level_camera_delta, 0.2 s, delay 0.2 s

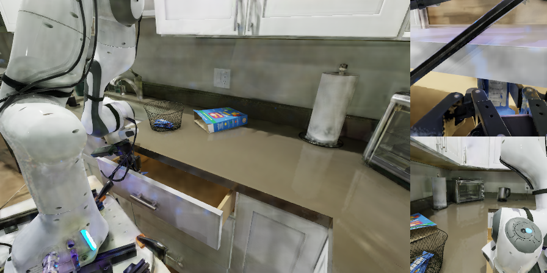R -289 545 699, 36 91 -19, -79 40 46, 34. Camera 430, 1 44 90, 100 -2 0

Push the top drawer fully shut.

R491524508500500503514
